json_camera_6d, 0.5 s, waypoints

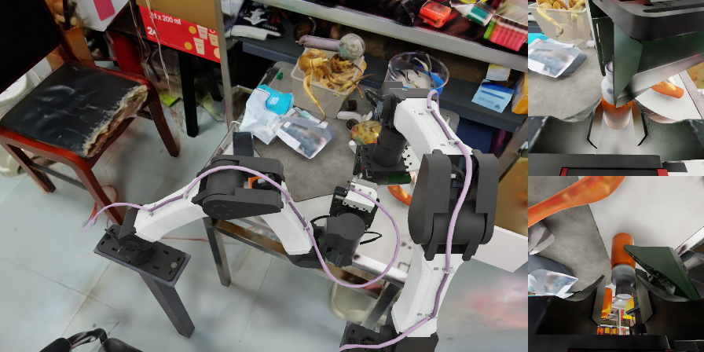R 222 10 923, 1 56 83, 1 83 -56, 48. L 219 42 952, 35 -76 55, 94 28 -21, 44. Camera 854, 0 -58 -81
{"right": {"position": [0.222, 0.010, 0.923], "rotation": [1.000, -0.018, -0.004, 0.013, 0.826, -0.564], "gripper": 0.048}, "left": {"position": [0.219, 0.042, 0.952], "rotation": [-0.002, -0.585, -0.811, 0.936, 0.284, -0.207], "gripper": 0.044}}

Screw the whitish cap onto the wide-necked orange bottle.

{"right": {"position": [0.226, 0.014, 0.923], "rotation": [0.869, -0.407, 0.283, 0.495, 0.701, -0.513], "gripper": 0.048}, "left": {"position": [0.219, 0.042, 0.952], "rotation": [-0.001, -0.585, -0.811, 0.937, 0.283, -0.205], "gripper": 0.000}}
